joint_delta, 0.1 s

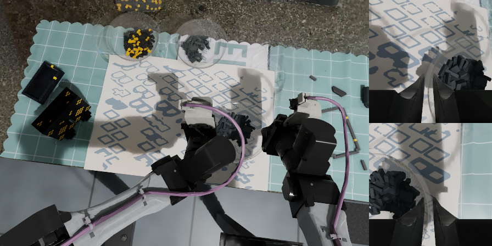R joints 0 71 36 -8 -9 9, 321 -200 98, 73 15 -67, 1 -98 -21, 11. L joints -52 95 49 8 -38 -44, 322 -46 101, 87 -11 -48, 3 -96 27, 11. Camera 157 -1 771, 23 3 -97, 12 -99 0

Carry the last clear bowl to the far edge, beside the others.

R470584550522482482489 L525555558505515509489
